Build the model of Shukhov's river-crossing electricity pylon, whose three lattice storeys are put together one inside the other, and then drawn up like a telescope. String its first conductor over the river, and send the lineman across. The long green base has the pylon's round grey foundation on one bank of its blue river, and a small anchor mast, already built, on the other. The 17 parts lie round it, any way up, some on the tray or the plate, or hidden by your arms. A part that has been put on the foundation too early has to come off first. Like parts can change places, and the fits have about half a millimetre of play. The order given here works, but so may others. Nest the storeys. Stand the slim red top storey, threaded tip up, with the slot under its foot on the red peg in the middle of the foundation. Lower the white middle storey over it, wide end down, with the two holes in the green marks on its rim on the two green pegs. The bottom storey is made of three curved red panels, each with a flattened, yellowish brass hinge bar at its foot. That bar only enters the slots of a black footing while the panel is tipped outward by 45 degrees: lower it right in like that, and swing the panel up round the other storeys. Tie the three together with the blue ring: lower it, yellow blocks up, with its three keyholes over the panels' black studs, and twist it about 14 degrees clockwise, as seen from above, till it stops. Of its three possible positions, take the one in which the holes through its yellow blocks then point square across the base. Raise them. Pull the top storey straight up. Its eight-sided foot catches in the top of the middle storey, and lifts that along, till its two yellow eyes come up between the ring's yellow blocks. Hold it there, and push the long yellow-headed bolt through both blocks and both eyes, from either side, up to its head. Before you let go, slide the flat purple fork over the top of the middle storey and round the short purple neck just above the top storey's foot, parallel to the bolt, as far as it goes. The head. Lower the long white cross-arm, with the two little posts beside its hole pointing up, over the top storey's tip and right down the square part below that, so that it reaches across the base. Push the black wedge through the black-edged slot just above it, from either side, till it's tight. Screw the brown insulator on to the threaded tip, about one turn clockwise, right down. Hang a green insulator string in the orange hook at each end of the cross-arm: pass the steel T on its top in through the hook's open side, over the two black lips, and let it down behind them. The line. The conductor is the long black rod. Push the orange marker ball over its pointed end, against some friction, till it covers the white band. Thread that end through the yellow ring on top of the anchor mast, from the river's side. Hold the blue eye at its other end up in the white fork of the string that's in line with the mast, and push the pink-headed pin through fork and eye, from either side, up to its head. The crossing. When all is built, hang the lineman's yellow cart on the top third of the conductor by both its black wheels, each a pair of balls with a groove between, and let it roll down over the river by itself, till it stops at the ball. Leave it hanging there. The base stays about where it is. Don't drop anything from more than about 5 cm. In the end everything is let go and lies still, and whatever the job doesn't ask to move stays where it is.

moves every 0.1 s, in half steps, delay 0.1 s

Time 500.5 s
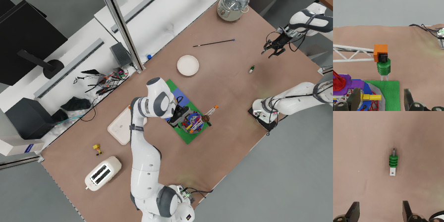C582 R701754396471589464585506447059e707629319 L527708256547571448426500433058e486656177

R536554529483506495500
R520530511487502496500
R507512498490498499500
R500504492492498500500
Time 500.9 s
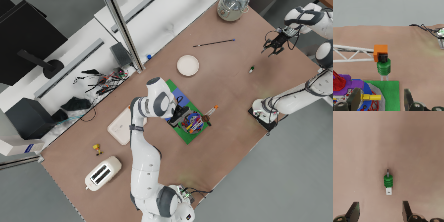C582 R706761402473588461583501444059e698634331 L527708256547571448426500433058e486656177

R498502487493498502500
R498504487493498502500
R500508489
R501508493
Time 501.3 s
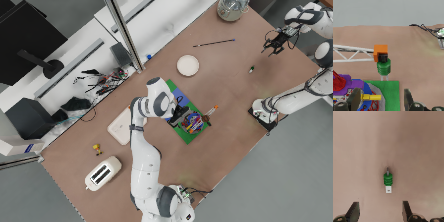C582 R705760400472587459583501444059e698634332 L527708256547571448426500433058e486656177

R501508496
R501506499
R500504503
hold
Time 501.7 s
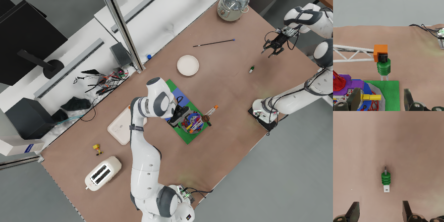C582 R705761400472586458583500445059e697635332 L527708256547571448426500433058e486656177

hold
hold
hold
hold
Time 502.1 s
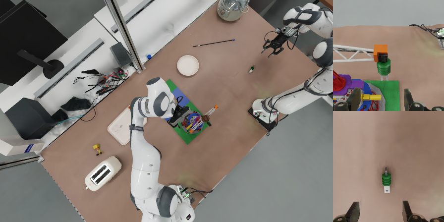C582 R705761400472586458583500445059e697635333 L527709256547571448426500433058e486656177

hold
R494520489
R487540479
R484566468
R482586458
R482596452503500497500
R482598452
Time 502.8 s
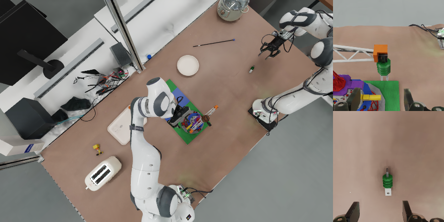C582 R702770396472586457583500445059e695636335 L527709256547571448426500433058e486656177

R482590455
R484578459
R490562465
R491550469
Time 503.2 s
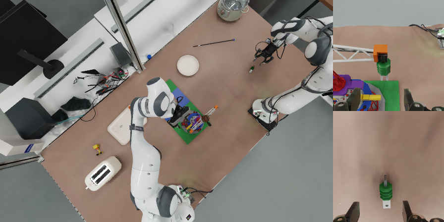C582 R699782391472586457583500445059e692639339 L527708256547571448426500433058e486656177

R493540473
R494534477
R495528479
R498524482
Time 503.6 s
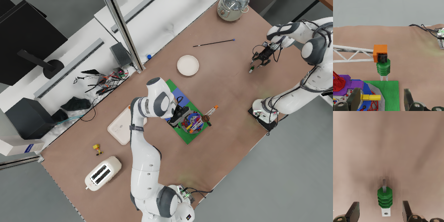C582 R697787389472586457583500445059e690640340 L527708256547571448426499433058e486656177

R500524483
R501522484
R501524484
R501524484
